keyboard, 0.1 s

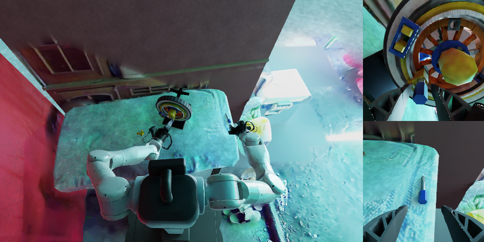R 353 1268 705, -21 57 80, 97 0 26, 51. L -67 1213 693, 46 8 89, 45 -88 -15, 29. Camera 1320, 0 86 50, 100 0 0

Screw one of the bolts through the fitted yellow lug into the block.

R> x1 L> a1 r1 i2 q3
